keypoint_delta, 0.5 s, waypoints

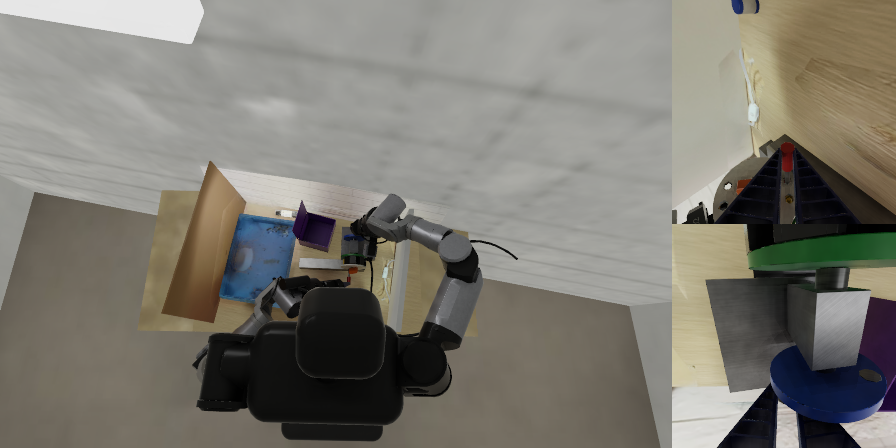R 104 1287 364, -17 98 1, -98 -17 4, 17. L 50 1301 177, 70 69 18, -70 71 2, 13. Camera 1362, 1 95 30, 100 -1 0

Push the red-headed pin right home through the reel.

R500500500483497501517503499 L501500514508491499490509500
